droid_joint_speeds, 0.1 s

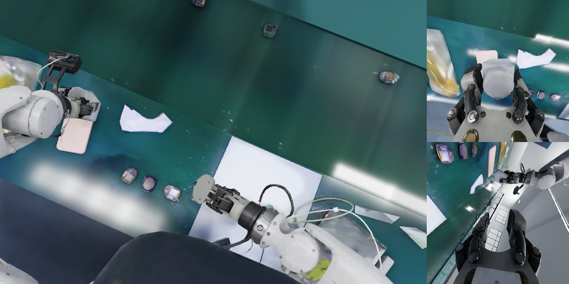R joints -30 -45 -8 -110 -152 5 -2, 293 84 196, 17 95 -26, -29 31 91, 40. L joints 88 -7 -63 -108 -2 28 -29, 367 450 117, 43 7 -90, 19 -98 1, 61. Camera 194 15 1047, 22 10 -97, 41 -91 0

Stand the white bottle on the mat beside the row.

[0.00, 0.00, 0.00, 0.00, 0.00, 0.00, 0.00, 0.67, 0.43, 0.52, 0.21, -0.80, -0.33, 0.28, 0.82, 0.83]
